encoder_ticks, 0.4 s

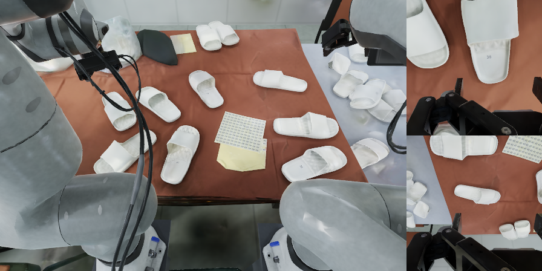R joints -5 -63 -6 -161 -1 127 -7, 352 -287 399, 49 1 -87, 0 100 1, 87. L joints 7 9 12 -130 -1 148 -9, 539 417 151, 13 7 -99, -49 87 0, 87. Camera -111 12 710, 58 4 -81, 4 -100 -2
1994,1332,1975,221,2031,3490,1965,87,2127,2154,2179,564,2031,3729,1950,87

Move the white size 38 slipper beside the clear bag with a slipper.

1994,1332,1975,221,2031,3490,1965,87,2158,2363,2176,756,1957,3655,1923,87
